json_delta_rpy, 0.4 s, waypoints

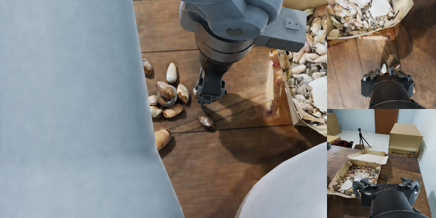R 298 -340 166, 77 20 -60, 27 -96 2, 103. L 324 47 15, -1 0 -100, -98 21 1, 30. Camera 13 200 850, 32 -10 -94, -9 -99 7

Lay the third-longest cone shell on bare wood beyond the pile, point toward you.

{"left": {"position": {"x": 0.7, "y": 1.2, "z": 0.6}, "rotation": {"roll": 0.0, "pitch": -0.3, "yaw": 0.0}, "grip": 0.13}}
